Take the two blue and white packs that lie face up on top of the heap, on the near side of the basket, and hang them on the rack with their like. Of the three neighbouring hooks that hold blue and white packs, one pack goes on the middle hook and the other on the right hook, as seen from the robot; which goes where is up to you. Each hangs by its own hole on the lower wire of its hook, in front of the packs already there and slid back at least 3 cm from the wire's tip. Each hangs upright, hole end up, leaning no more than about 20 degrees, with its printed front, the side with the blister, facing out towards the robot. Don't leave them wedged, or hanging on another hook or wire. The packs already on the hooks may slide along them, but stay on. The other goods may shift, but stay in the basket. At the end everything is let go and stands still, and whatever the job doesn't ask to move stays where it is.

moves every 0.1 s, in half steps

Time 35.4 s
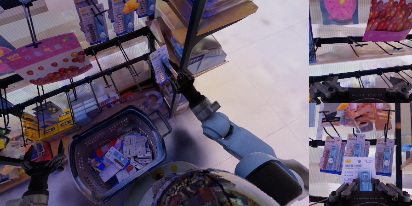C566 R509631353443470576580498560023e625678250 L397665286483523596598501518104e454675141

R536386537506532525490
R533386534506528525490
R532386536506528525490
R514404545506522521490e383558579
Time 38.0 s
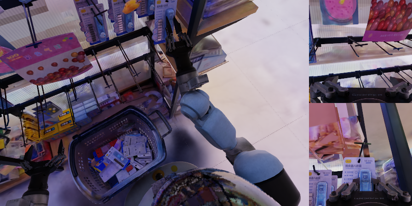C566 R510603373472457586592514537023e589695275 L397665286483523596598501518104e454675141

hold
R496502505
R492506512
R490510516
R490510516
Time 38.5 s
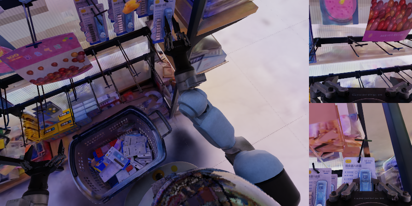C566 R509604375472457586592514537023e588695275 L397665286483523596598501518104e454675141

R490508516502500501490
R490506518504502501490
R487506525513504504490
R486504529519506506490
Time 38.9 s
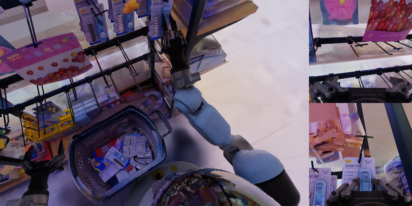C566 R507604379475450583592514536023e587695277 L397665286483523596598501518104e454675141

R489508526513504504490
R491508520511504504490
R494504519511504504490
R491508520509504503490
